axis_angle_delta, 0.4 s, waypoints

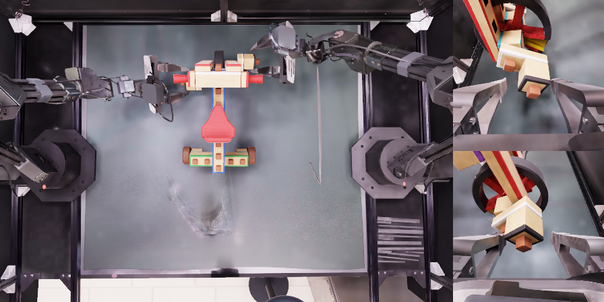R 280 -84 77, 2 86 -52, 100 0 3, 53. L 236 107 40, 23 -86 -45, -89 0 -45, 54. Camera 0 -1 846, 4 -1 -100, -1 -100 1

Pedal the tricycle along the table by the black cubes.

right position: 1.3 -0.1 0.0; rotation: 0.37 0.67 -0.64 1.4; gripper: 5.4
left position: 0.6 -0.1 0.5; rotation: -0.14 -0.97 -0.20 1.7; gripper: 5.3
